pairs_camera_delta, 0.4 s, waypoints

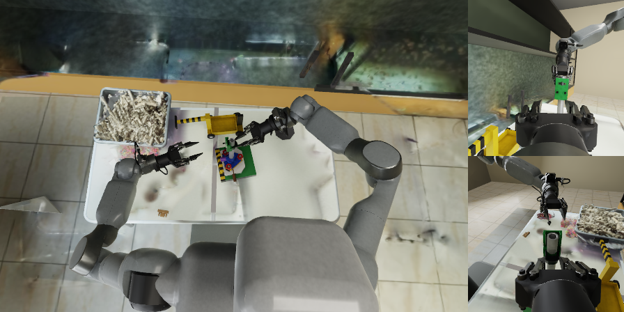R 13 -55 1193, -79 40 46, -29 -91 29, 31. L -146 -31 1180, 93 -33 16, 37 86 -34, 52. Camera 1388, 1 -31 -95

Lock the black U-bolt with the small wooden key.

R: position x=+1 y=+0 z=+0 rotation rx=+0.0 ry=+0.1 rz=-0.1 grip=-31 | L: position x=-75 y=-3 z=+14 rotation rx=-15.4 ry=-8.7 rz=-13.6 grip=+1
